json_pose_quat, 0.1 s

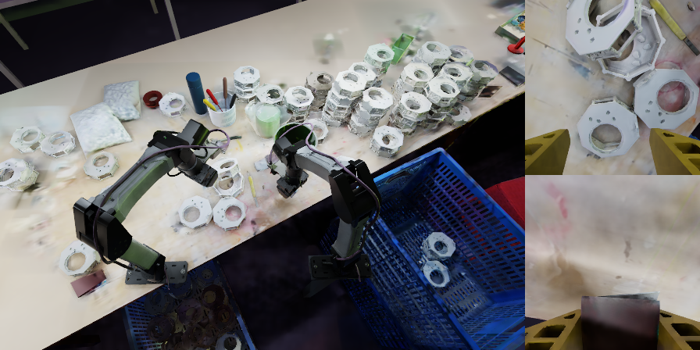R 277 -161 53, -2 -1 -100, 67 -75 -1, 43. L 272 146 190, 21 -13 -97, -55 -84 0, 59. Camera -183 -30 979, 50 -2 -87, -4 -100 1
{"right": {"position": [0.277, -0.161, 0.053], "rotation": [0.001, 0.934, 0.356, -0.013], "gripper": 0.043}, "left": {"position": [0.272, 0.146, 0.190], "rotation": [0.036, 0.951, -0.284, 0.119], "gripper": 0.059}}

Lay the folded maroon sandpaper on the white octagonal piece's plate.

{"right": {"position": [0.279, -0.160, 0.061], "rotation": [0.000, 0.934, 0.357, -0.007], "gripper": 0.040}, "left": {"rotation": [0.035, 0.951, -0.284, 0.118], "gripper": 0.060}}
